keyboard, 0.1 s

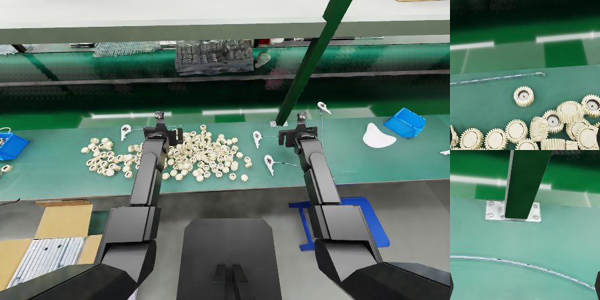R 306 517 392, 11 54 83, 98 -18 -1, 99. L -252 508 390, -11 53 84, 99 13 5, 100. Base. Camera 645, 0 87 50, 100 0 0

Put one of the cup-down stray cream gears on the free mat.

B 5 1 0.0
